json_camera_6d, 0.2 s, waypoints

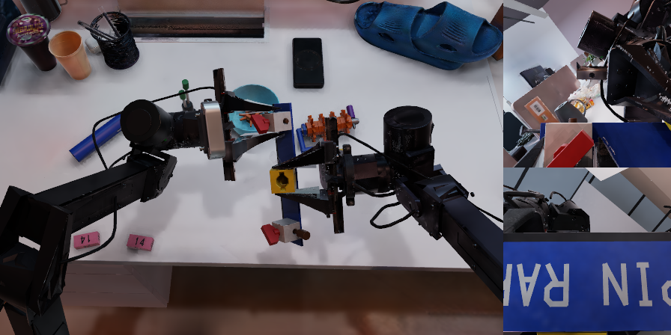R 45 19 659, -99 8 14, 10 98 18, 34. L 33 -69 675, 98 -8 -19, 11 98 15, 31. Camera 843, -3 -46 -89
{"right": {"position": [0.045, 0.019, 0.659], "rotation": [0.127, -0.188, 0.974, 0.104, 0.979, 0.176], "gripper": 0.034}, "left": {"position": [0.033, -0.069, 0.675], "rotation": [-0.170, 0.169, -0.971, 0.105, 0.983, 0.152], "gripper": 0.031}}

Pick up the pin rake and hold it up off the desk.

{"right": {"position": [0.047, 0.018, 0.659], "rotation": [0.129, -0.187, 0.974, 0.102, 0.979, 0.175], "gripper": 0.024}, "left": {"position": [0.033, -0.069, 0.675], "rotation": [-0.170, 0.170, -0.971, 0.105, 0.983, 0.154], "gripper": 0.045}}
